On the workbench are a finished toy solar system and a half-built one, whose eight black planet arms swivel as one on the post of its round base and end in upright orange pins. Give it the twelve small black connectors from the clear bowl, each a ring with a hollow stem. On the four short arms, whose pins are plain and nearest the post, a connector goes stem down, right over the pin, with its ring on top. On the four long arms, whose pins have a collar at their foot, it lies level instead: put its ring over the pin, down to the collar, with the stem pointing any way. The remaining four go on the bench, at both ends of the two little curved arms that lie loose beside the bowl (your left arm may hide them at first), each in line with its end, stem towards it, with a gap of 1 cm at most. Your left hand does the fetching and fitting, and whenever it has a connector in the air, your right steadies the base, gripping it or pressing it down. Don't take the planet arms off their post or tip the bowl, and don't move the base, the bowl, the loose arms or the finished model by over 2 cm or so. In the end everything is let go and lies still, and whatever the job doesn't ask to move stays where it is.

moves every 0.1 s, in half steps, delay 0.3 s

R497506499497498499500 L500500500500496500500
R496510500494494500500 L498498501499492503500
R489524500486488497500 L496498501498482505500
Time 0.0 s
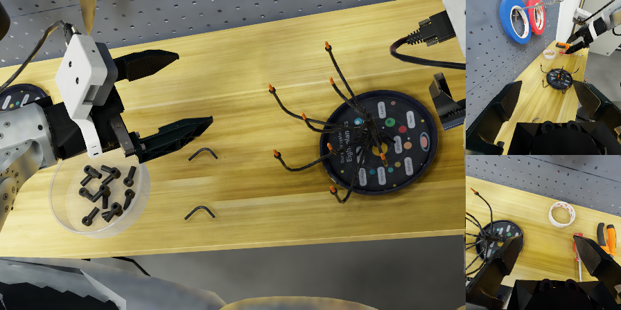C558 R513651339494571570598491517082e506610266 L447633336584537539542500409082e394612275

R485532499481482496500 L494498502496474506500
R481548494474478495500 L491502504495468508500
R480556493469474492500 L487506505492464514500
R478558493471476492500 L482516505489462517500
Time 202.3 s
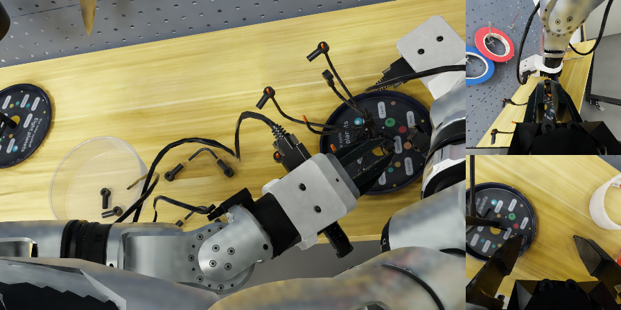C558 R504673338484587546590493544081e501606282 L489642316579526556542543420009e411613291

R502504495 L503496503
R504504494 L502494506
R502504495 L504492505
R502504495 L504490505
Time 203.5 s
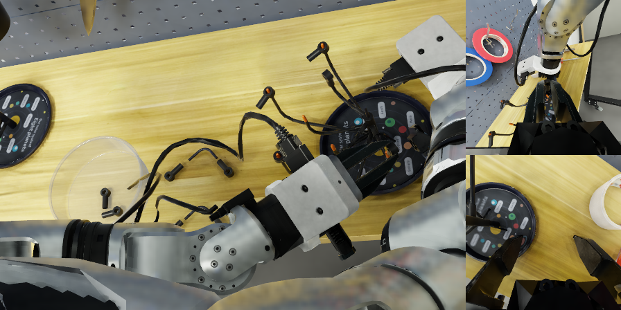C558 R504673338484587546590493544081e501606282 L490641316580525555541543420009e411613291

R504504494
R502504495 L498502505498500507500
R502504495 L497502508498500511500
R504504494 L495504508493498520500
R504504494 L493506511490496523500
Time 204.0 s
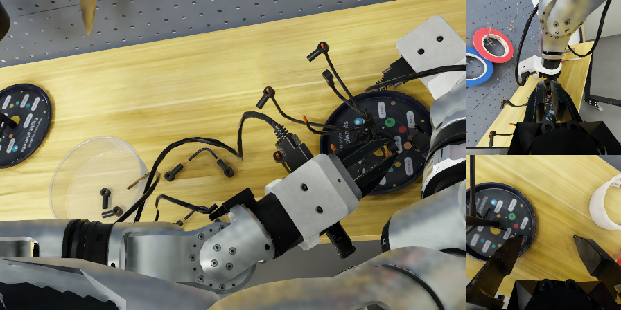C558 R504673338484587546590493544081e501606282 L490641317579526555542543420009e411612292

R502504495 L495506508491496521500
R502506493 L493508509490496519500
R504504494 L495508508488496519500
R502504495 L496504506490496514500
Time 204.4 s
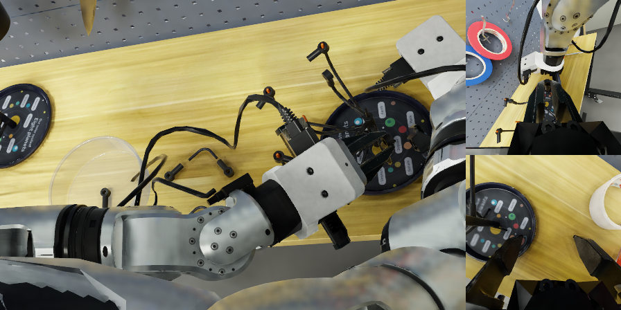C558 R504673338484587546590493544081e501606282 L489641318576535555538544419009e411611294

R502504495 L498506501493498509500
R504504494 L497506499
R502504495 L502504499
R502504495 L501504502
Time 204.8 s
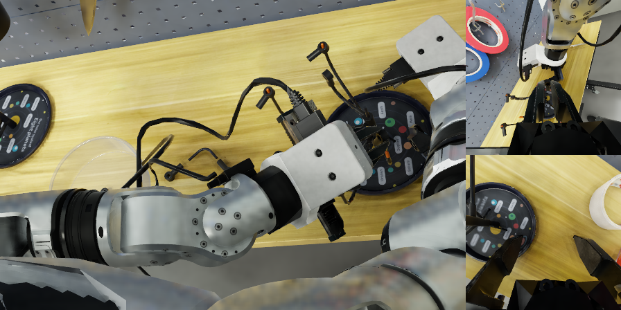C558 R504673338484587546590493544081e501606282 L488643320570546554536543417009e413610295

R504504494 L501504502
R504504494 L503504501
R502504495 L500504500
R502504495 L502504499
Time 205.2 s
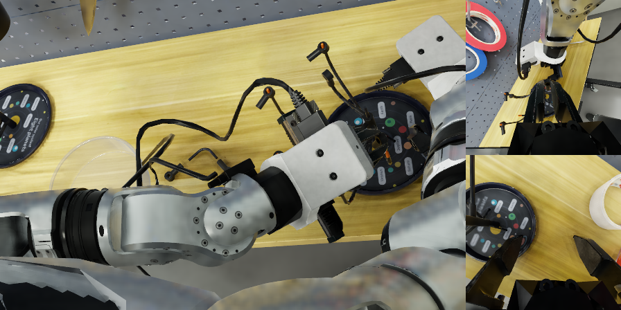C558 R504673338484587546590493544081e501606282 L488643320570547554536542417009e413611295

R504504494 L502504499
R504504494 L500508500500502500500
R502504495 L501506497
R502504495 L501508497
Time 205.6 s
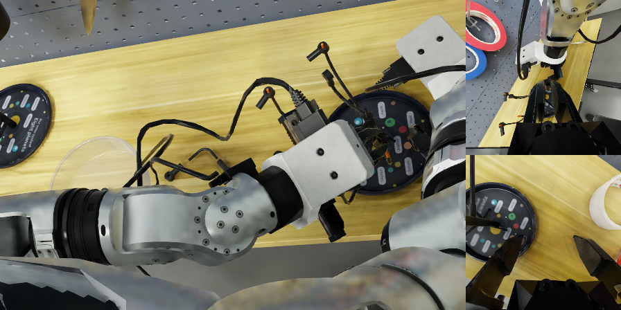C558 R504673338484587546590493544081e501606282 L488644320570547554536542417009e413611295

R502504495 L499510498
R504504494 L499510498
R502504495 L499508498
R502504495 L501506497
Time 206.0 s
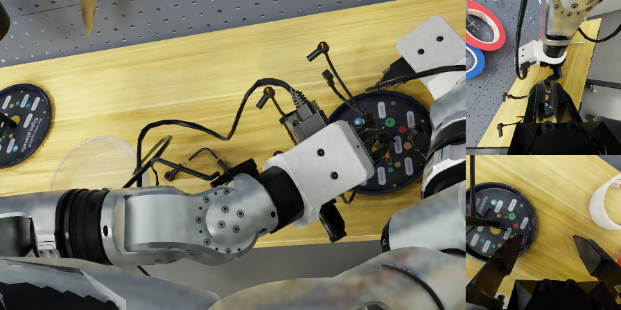C558 R504673338484587546590493544081e501606282 L488645320570547554536542417009e413611295

R504504494 L500506496
R502504495 L500510496
R502504495 L500512496
R502504495 L501516497
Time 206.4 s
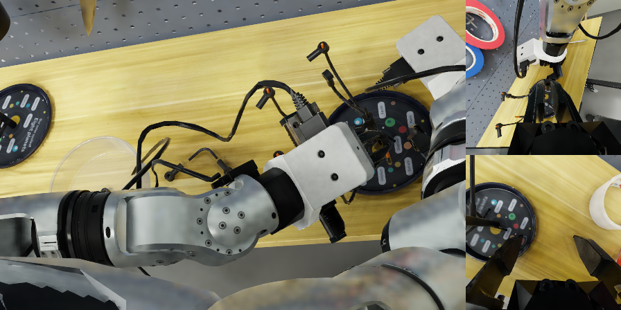C558 R504673338484587546590493544081e501606282 L488646320570547554536542417009e413611295

R502504495 L501518497
R502504495 L501514497
R502504495 L501512497
R502504495 L500510496
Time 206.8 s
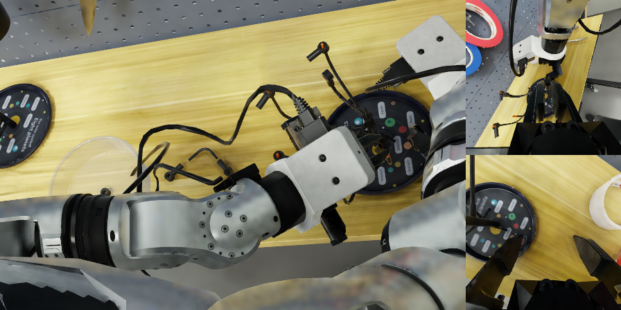C558 R504673338484587546590493544081e501606282 L488648320570547554536542417009e413611294

R502504495 L500508496
R502504495 L500506496
R502504495 L501504497
R502504495 L500504496
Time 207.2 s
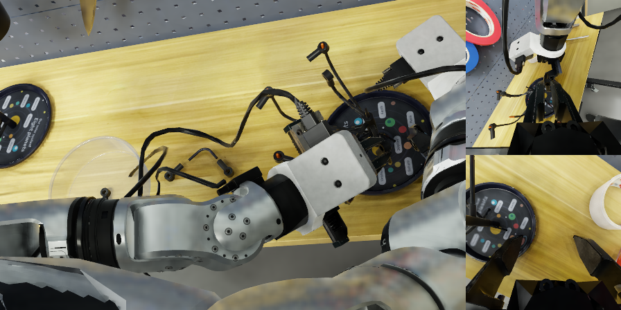C558 R504673338484587546590493544081e501606282 L488649320570547554536542417009e413611294

R504504494 L500504496
R502504495 L500502496
R502504495 L500502496
R502504495 L500502496
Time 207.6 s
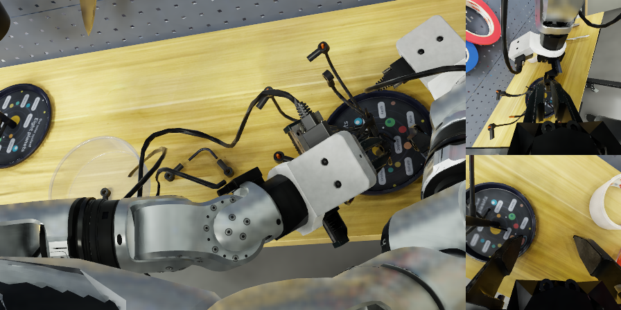C558 R504673338484587546590493544081e501606282 L488649320570547554536542417009e413612294

R502504495
R502504495
R502504495
R502504495 L501498497
R502504495 L501492497
R504504494 L501480497
R504504494 L502468499
